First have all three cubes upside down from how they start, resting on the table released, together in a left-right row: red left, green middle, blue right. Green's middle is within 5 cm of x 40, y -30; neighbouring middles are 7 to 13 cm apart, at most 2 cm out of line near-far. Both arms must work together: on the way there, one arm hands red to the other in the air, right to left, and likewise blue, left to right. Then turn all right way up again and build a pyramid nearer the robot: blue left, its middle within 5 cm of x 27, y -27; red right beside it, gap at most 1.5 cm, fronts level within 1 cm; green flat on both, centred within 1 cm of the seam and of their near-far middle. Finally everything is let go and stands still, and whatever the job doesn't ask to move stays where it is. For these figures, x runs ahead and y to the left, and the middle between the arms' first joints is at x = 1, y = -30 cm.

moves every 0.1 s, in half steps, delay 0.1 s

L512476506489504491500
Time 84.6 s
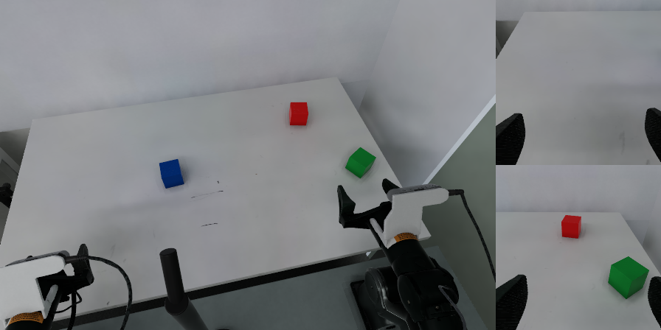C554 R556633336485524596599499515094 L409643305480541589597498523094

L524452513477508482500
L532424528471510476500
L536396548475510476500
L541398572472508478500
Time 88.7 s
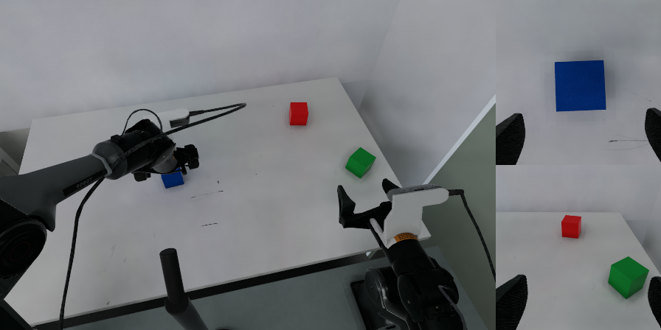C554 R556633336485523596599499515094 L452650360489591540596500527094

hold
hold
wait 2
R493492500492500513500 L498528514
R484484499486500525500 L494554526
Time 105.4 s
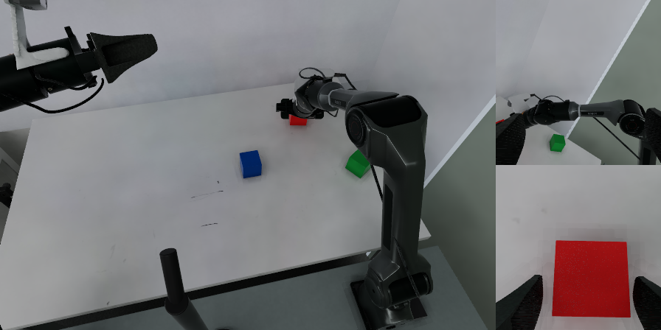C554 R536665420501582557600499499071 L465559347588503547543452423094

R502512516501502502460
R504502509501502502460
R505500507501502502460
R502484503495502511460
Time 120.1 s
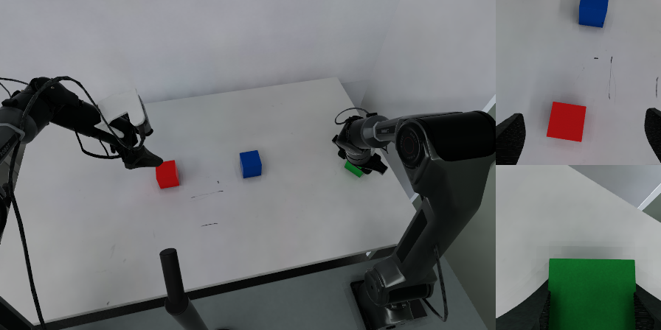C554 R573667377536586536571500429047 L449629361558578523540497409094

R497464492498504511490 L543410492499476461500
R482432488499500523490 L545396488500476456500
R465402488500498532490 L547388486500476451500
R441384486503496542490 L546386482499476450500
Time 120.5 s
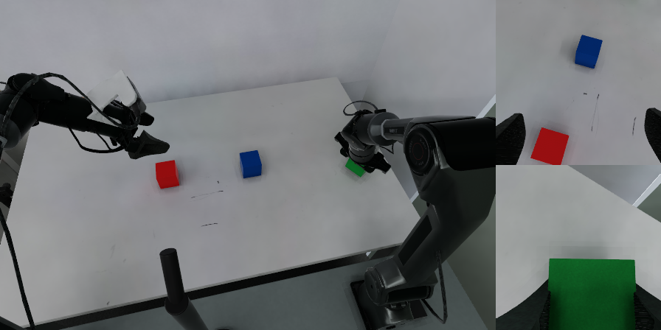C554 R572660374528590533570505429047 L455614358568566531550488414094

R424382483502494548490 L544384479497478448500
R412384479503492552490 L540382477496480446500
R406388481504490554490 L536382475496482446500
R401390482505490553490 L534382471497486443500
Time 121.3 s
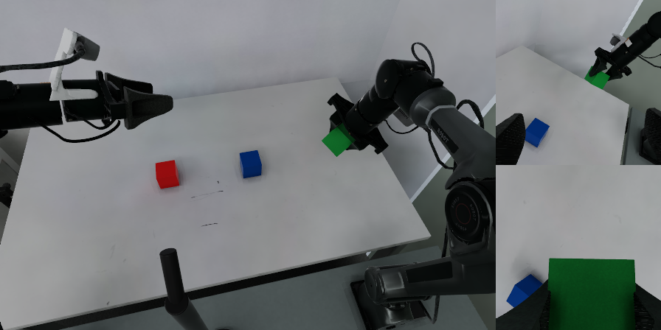C554 R546628365478593529563536432047 L465578345586527544551458425094

R390394483506494560490 L512406469494496450500
R398400487508494556490 L506428481496498459500
R405406487507494551490 L503444490496498466500
R413416491506494547490 L502456499496498473500
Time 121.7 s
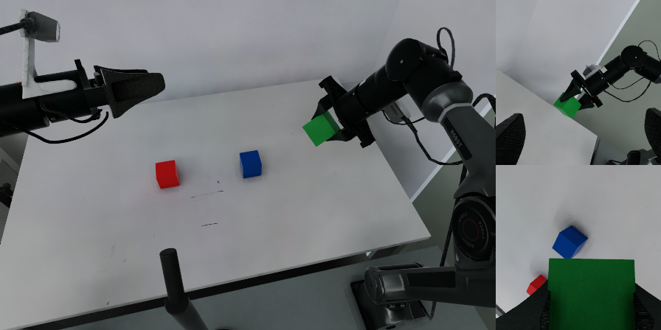C554 R534615361456585528554550433047 L467566337589511545543449426094

R411416489506496547490 L499470508495498479500
R408414487506496550490 L497482517496498483500
R413414488506496550490 L498490521496498488500
R412410486504496551490 L496492522497498490500
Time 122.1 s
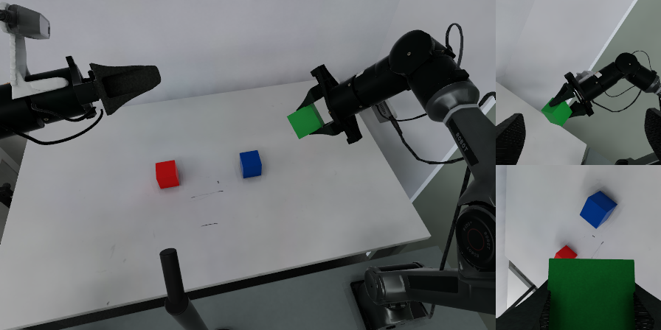C554 R524607358442577527546559434047 L468563336589508545541446426094

R409406486504496554490 L496492522497498490500
R413408488504496551490 L496492522497498490500
R412404486504496554490 L496494522496498491500
R412400486505496555490 L497498520498498494500
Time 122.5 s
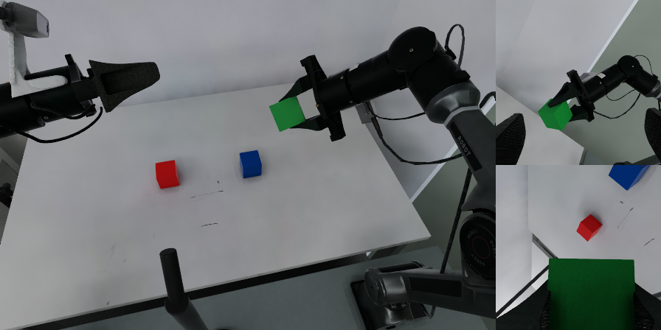C554 R514599355429566525537565434047 L468562337589505544539444427094

R419402489504498554490 L498498511
R419398489502498555490 L499498506
R418396487502500558490
R426400489502500555490
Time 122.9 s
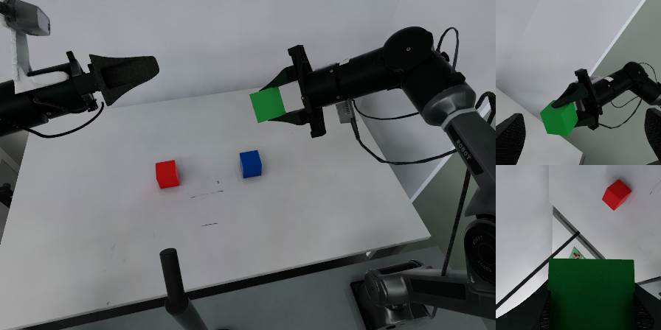C554 R504591352417551523526571435047 L467563339589504546539443428094

R426398489500500556490
R426396486500498559490
R435404487499498554490
R440406488498500553490
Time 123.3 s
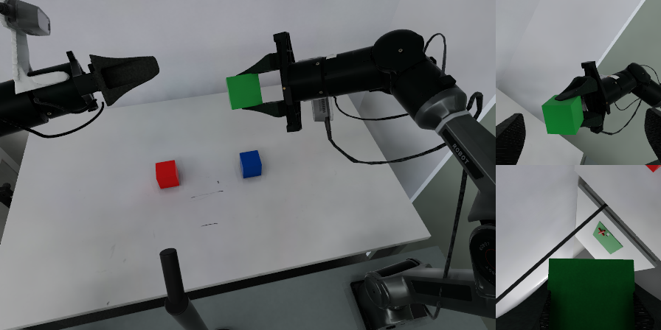C554 R494581349408534521513576436047 L467563339589504546540443428094

R444410490497500551490
R450414491497500548490
R459422495497500544490
R467430499495500538490
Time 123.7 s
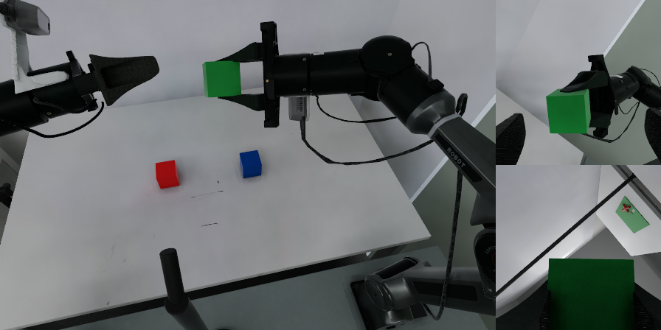C554 R487573347404519520502578437047 L467562339589504546540443428094

R473438500494500536490
R476440500494500533490
R478442501495502531490
R481446501494502529490
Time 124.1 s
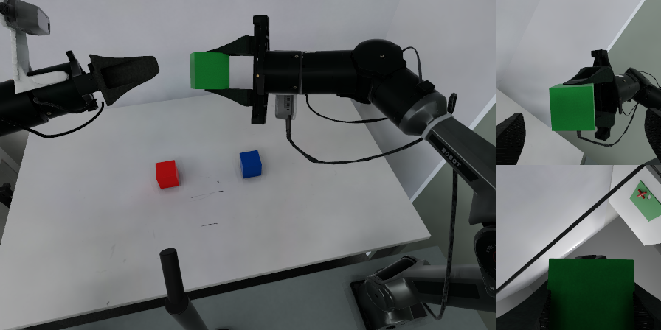C554 R483570346402511519497578437047 L467562339589504546540443428094

R483446500494500529490
R484446499494500529490
R487448499495500528490
R490452500496500525490
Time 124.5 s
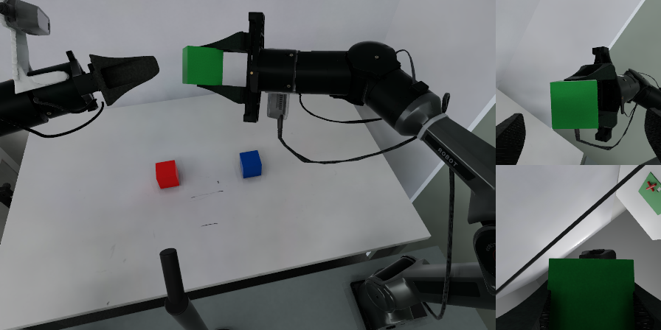C554 R481567346402507519493577437047 L467562339589504546540443428094

R494458502493500522490
R494462502492500520490
R496462501492500520490
R496460501494502519490
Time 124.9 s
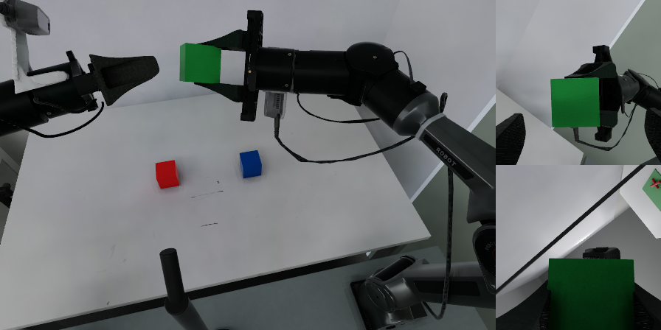C554 R481567346402505519492577437047 L467562339589504546540443428094

R497464500496500518490
R500470500496500515490
R499476498496500512490
R500482497497500507490
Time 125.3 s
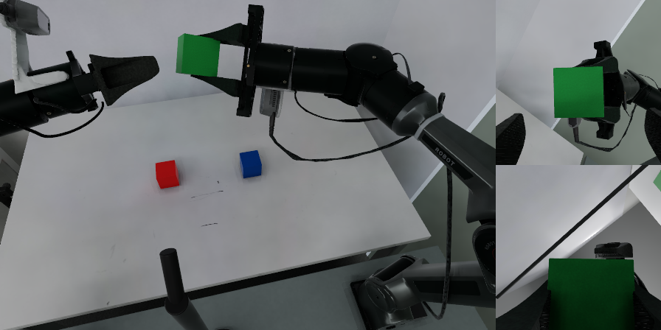C554 R480564347402499520486575436047 L467562339589504546540443428094

R500490497
R502494499
R500494497
R500496497
hold
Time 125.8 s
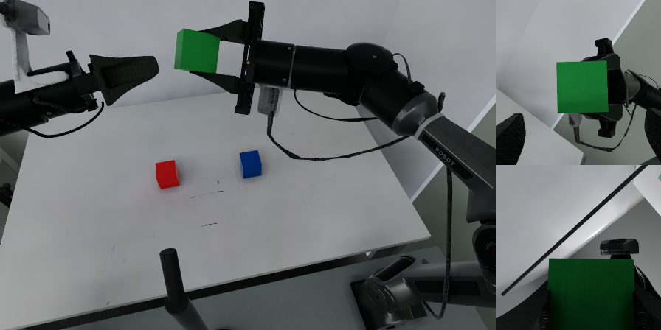C554 R480563347402498520485575435047 L467562339589504546540443428094

hold
hold
L526498513
L552496529
L544498528
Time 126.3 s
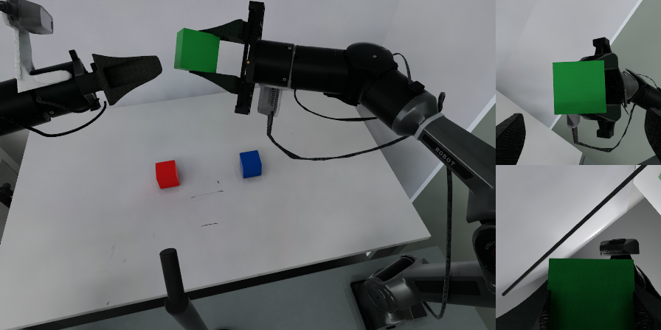C554 R480563347402498520485575435047 L472562340590503544538444427094

L543500536500496500477
L551498537500496500477
L553496533500498500489
L544494528
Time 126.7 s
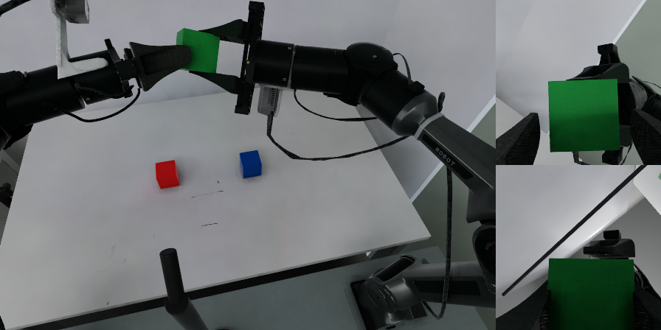C554 R480563347402498520485575435047 L480562346590504544538443428071

L526494516503496500460
L515494507503496500460
L504492499503498500460
L502496499503498500460
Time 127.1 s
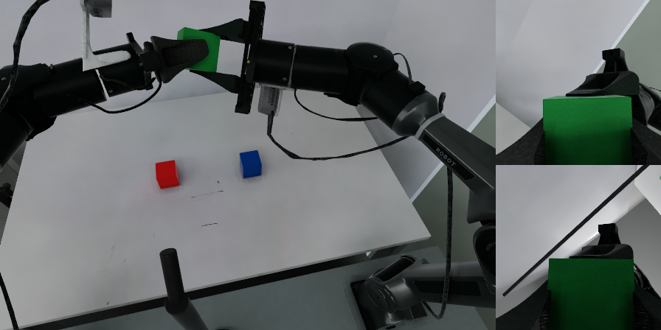C554 R480563347402498521485575435047 L483562347590503544538442428047

R502500499500498500540 L502496499503498500460
R503500498500498500540 L502496499501498502460
R514502495500498500540 L473488507506496508490
R524502495500500500520 L444476510511494512490
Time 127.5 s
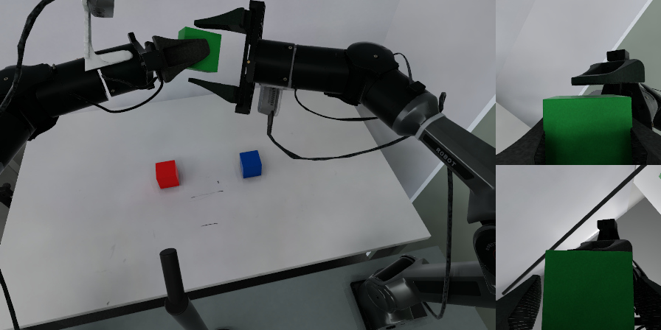C554 R481562346402498519486575435089 L483562349589504545539443428047

R523506501500500500505 L449478507508496511490
R523512505 L452502519507496520490
R525516507498502497500 L452524536506496530490
R523516508 L457530540506496530490
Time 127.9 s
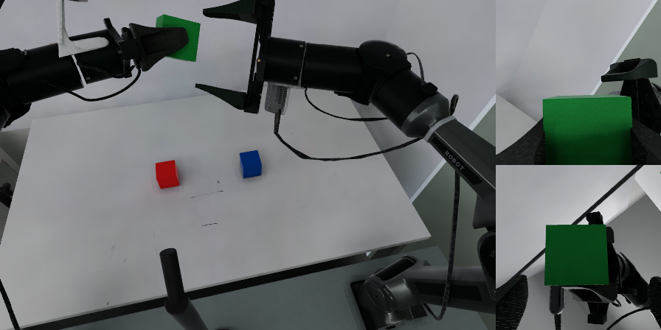C554 R484560345402496519485576437093 L474561352587510548546452426047

R521516509 L464546543504498529490
R520520511498502497500 L471558542502500530490
R521520512 L472562544503500532490
R519520513 L476568542503500532490
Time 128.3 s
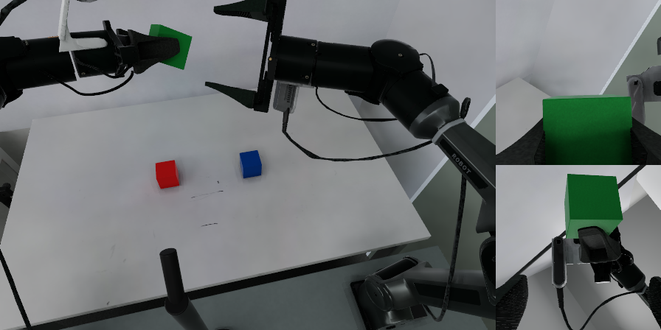C554 R488560345402496519484576437093 L470571360585524547552460425047

R519518513499504496500 L481570538502502530490
R520520515 L484570536504502529490
R519520516 L488570531504504529490
R517520517499504496500 L492572527504506529490
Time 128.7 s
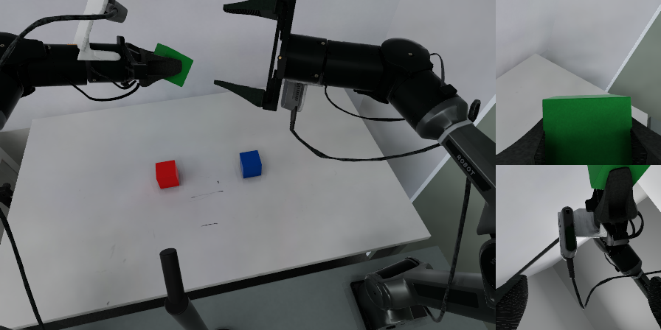C554 R491559346402496520484577438093 L467585367581538544556468424047

R517518517 L493570525504508529490
R517518520 L498570518502510528490
R515516521500504497500 L502570516504510527490
R514514520 L502570513504512527490
